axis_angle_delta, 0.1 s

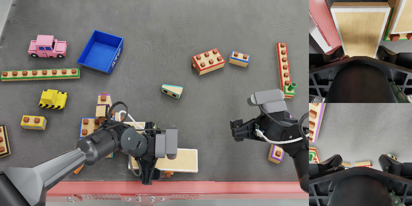R 301 -300 132, 56 9 -82, -15 99 0, 76. L 234 -56 44, 1 -47 -88, 100 -8 5, 63. Camera -6 -4 840, 46 -5 -88, -4 -100 3

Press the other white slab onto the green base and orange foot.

right position: 0.0 0.0 0.0; rotation: -0.33 0.66 0.67 0.1; gripper: 7.8
left position: -0.8 0.4 -0.8; rotation: 0.29 0.94 0.16 3.7; gripper: 2.2
